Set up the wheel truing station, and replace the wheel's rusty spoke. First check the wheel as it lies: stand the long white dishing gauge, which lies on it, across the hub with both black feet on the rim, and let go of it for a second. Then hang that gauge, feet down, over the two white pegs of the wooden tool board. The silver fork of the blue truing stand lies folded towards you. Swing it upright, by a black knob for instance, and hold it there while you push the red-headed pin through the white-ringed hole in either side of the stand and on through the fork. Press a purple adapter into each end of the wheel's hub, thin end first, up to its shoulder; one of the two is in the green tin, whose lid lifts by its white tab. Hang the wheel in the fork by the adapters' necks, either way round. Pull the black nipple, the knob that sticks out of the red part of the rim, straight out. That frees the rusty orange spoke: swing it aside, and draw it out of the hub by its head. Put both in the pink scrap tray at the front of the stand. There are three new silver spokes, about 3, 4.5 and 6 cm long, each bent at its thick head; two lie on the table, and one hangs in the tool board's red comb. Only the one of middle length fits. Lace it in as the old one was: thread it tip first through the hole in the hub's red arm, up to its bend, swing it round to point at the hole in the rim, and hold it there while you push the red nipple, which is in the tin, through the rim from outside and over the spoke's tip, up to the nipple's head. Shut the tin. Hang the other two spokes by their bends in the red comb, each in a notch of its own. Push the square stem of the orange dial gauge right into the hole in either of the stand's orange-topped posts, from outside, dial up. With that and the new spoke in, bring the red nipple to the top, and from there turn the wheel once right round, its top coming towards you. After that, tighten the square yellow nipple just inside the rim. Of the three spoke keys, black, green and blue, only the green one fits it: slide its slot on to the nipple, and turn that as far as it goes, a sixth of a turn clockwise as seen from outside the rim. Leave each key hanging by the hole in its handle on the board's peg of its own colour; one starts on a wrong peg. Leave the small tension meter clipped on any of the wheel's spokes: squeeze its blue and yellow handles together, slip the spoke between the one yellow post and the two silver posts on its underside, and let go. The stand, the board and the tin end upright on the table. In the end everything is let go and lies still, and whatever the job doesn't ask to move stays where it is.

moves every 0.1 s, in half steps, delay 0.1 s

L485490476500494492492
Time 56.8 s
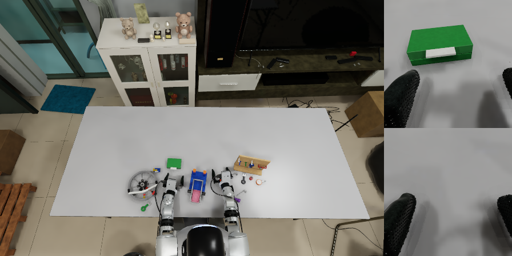C561 R544788343483530594599505516078e551761255 L478786333517526595598503482078e472761244

L470482452500488484492
L460470440501484478495
L457464443501482478491
L453464442498480479491
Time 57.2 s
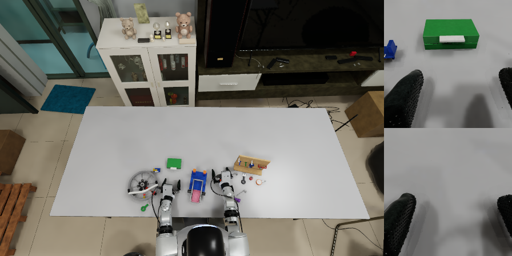C561 R544788343483530594599505516078e551761255 L473785324512527596599494489069e472761236

L454470447496482481495
L452472448489482483491
L446476447485482484491
L452480450484484488495
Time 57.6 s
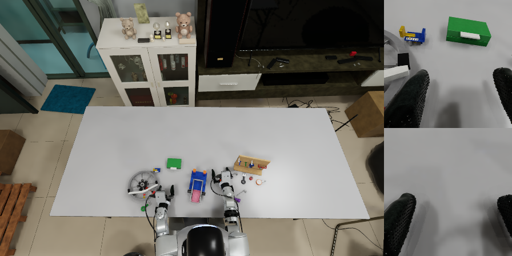C561 R544788343483530594599505516078e551761255 L465780314504530595599483501057e473759227

L447484451479484493491
L442486448472484498491
L450492456475488501495
L450496456470490506491
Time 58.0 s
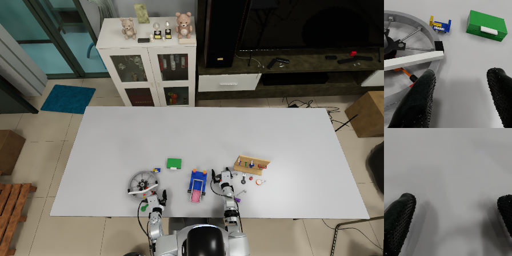C561 R544788343483530594599505516078e551761255 L456777307497542591597480512047e471758224

L446500457467490511492
L456500466473492510495
L458504470475492509491
L457506474475492511492
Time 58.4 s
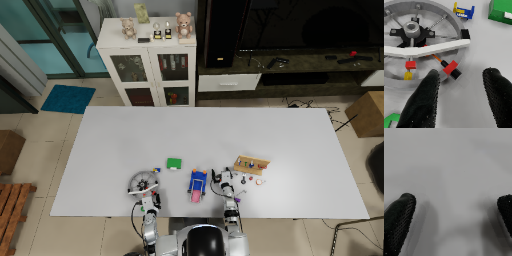C561 R544788343483530594599505516078e551761255 L449777301491555583597487519037e466757225

L454504477475492513500
L459508481478490507491
L464510486481490504491
L468510489485490503495
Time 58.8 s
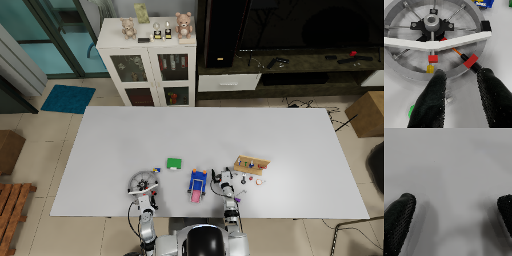C561 R544788343483530594599505516078e551761255 L443777299485564575597495524026e462757229

L472512490485492503500e475492511
L473510492487492503500e476492507
L477508495489494502500
L477508495490492500500
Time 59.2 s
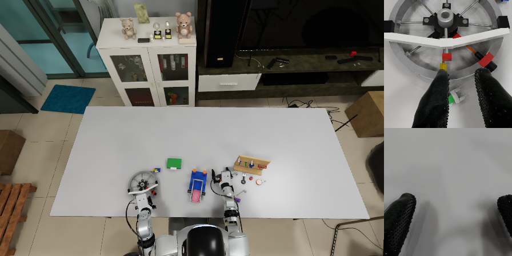C561 R544788343483530594599505516078e551761255 L439778298481569570596499527023e458756232

L479506493491494502500
L483504492494496501500
L487504493
L489502493
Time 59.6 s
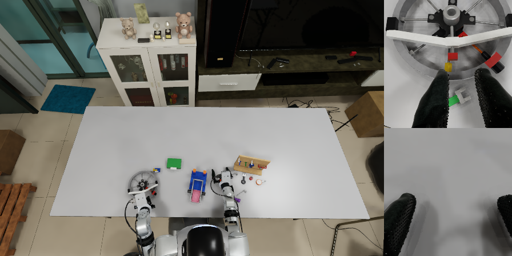C561 R544788343483530594599505516078e551761255 L438779298480571567596500529023e457756233

L491500496
L491498496
L493500496
L497500497
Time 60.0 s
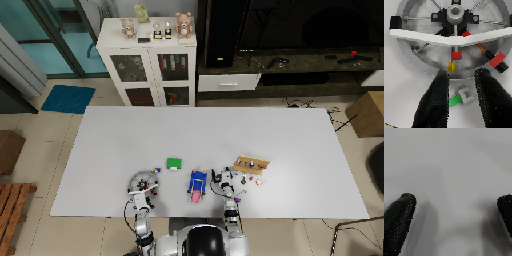C561 R544788343483530594599505516078e551761255 L437779298479572567596500530023e457756233

hold
hold
hold
L498510510500500502500
L496518518
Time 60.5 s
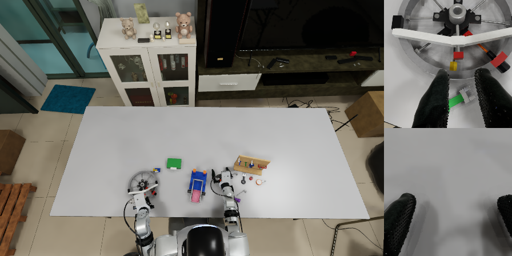C561 R544788343483530594599505516078e551761255 L436779298479572566595500530023e457756233

L495522521501500504500
L494518519
L496514518
L497512516
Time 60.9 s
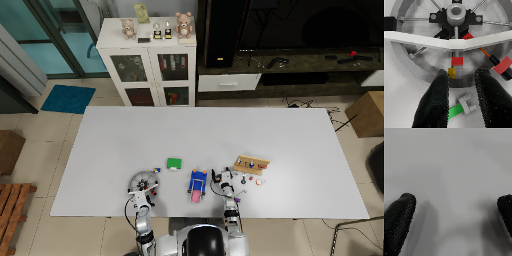C561 R544788343483530594599505516078e551761255 L436783301479572567595501530023e456756234

L497506512
L495508511
L495508511
L495508511e489494502
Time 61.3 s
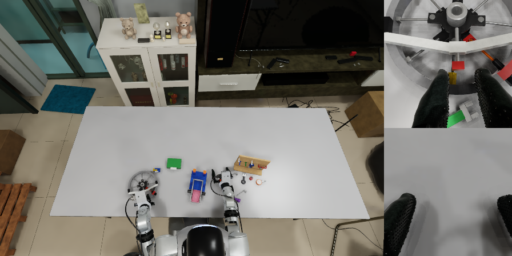C561 R544788343483530594599505516078e551761255 L435785302478572566595501530023e456756235

L498504510502500502476e490494500
L503500507502500500476
L505500503500500500489
L504500501500500500489
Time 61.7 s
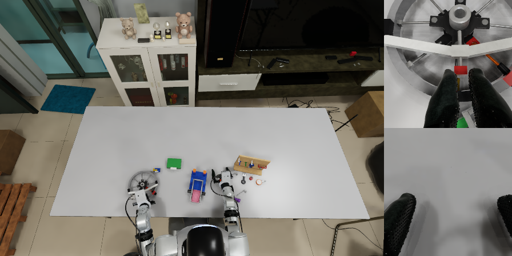C561 R544788343483530594599505516078e551761255 L434785303477571567595502531011e455755235

L504500501500502500489
hold
hold
hold
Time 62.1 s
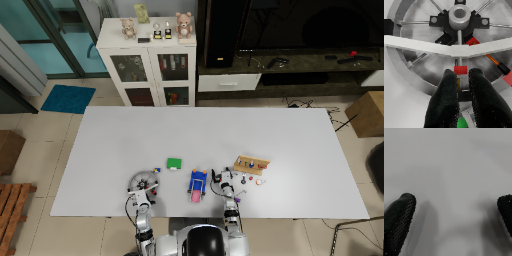C561 R544788343483530594599505516078e551761255 L435785303477571566595503530011e455755235

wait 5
L498476500
L498450500
L487436503499506514490
L474438505496514528490
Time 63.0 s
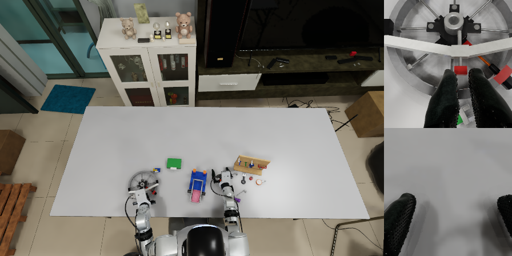C561 R544788343483530594599505516078e551761255 L435781304478571567596502528011e453755236

L468448507494520538490
L471454512496522536490
L477460513494524536490
L473460512494522536490
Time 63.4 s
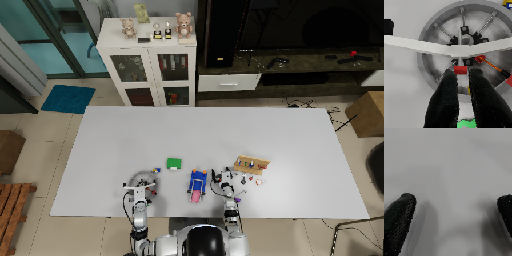C561 R544788343483530594599505516078e551761255 L431772305473569567596523516011e446749238

L475462513492522535490e449438499
L473464512490522535490e451432501
L481472512485524529490
L477474511484522527490
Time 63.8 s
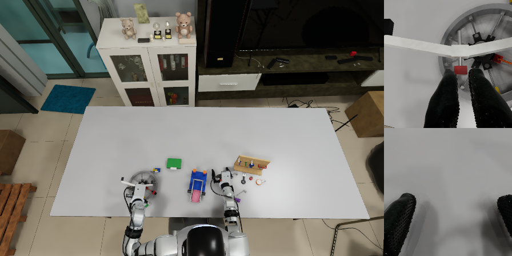C561 R544788343483530594599505516078e551761255 L427766306469567567590544498011e437738238

L479476512480520526490
L477476513478520526490
L477474513475518527490
L475476511475518527490
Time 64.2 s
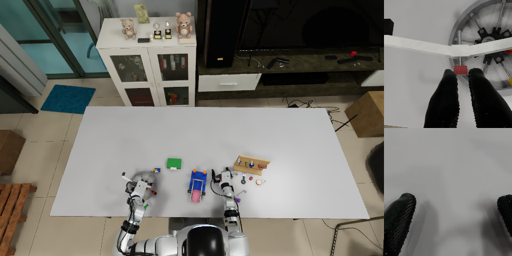C561 R544788343483530594599505516078e551761255 L425762308469572562580555477011e432727242

L477478511475518527490
L474480508475516529490
L475480511473514529490
L473484510473514531490
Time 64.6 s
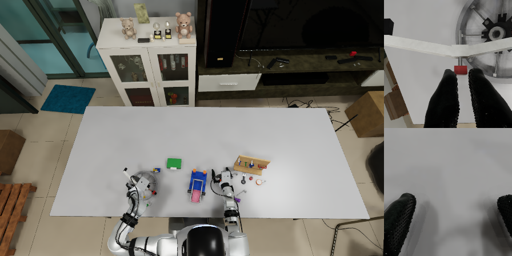C561 R544788343483530594599505516078e551761255 L424759310466576555566561457011e431716248

L472488508466510531490
L470490508464506531490
L474496506461502528490
L475504503457500525490
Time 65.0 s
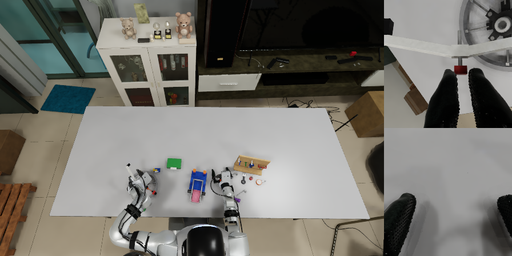C561 R544788343483530594599505516078e551761255 L424756313460580544552560439011e433711256

L481506504458502523490
L485508505460504522490
L490508508464510523490
L492504510466512523490
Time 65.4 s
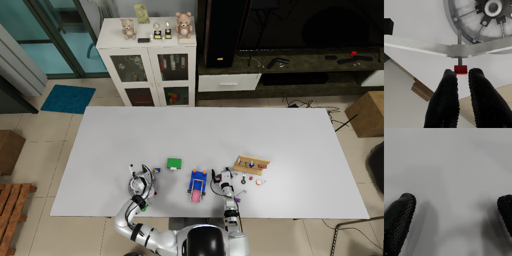C561 R544788343483530594599505516078e551761255 L424759313453585524543546422011e436710266

L497504512470518522490
L499504514472520523490
L501504515476522523490
L502502517478524524490
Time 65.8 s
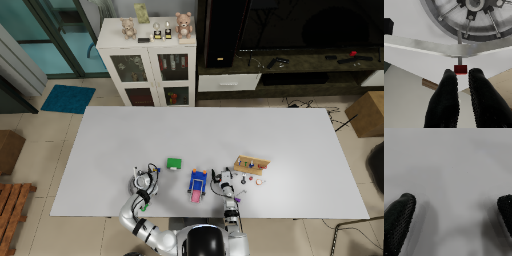C561 R544788343483530594599505516078e551761255 L425763313446583511528530409011e440710272

L506504518479526522490
L508504520479528522490
L507502522483526521490
L504498519487522520490
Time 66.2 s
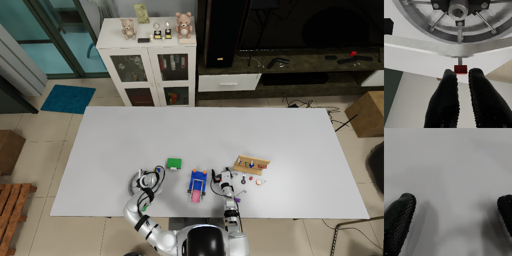C561 R544788343483530594599505516078e551761255 L428767313438579506509515402011e443711276

L502494519490518516490
L502492521493518515490
L503494523493518515490
L505494524493518515490e522490519
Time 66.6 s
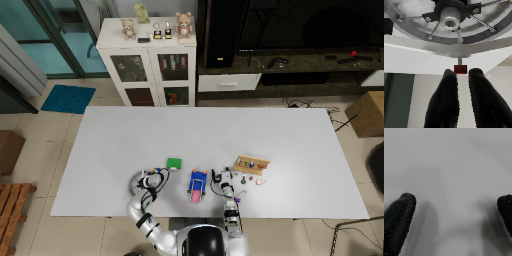C561 R544788343483530594599505516078e551761255 L429770313433574506496504400011e446712279

L503492523495514511490e522488519
L498488518501506506490
L493488513505500505490
L496484518509500504490
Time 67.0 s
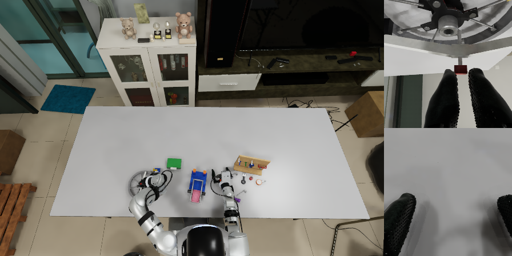C561 R544788343483530594599505516078e551761255 L430771314430572505489496401011e448712281

L498482520510500502490
L497482522510500502490
L498482520510500502490
L498486516508500502490
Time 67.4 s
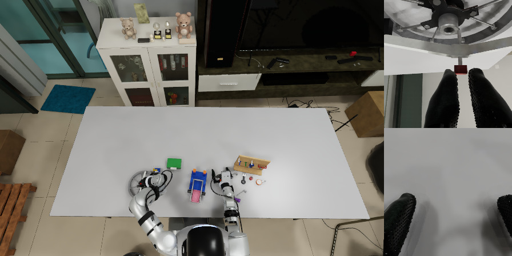C561 R544788343483530594599505516078e551761255 L430770314430571506489498401011e448711281

L499490512
L500494508
L501498504
L500498502
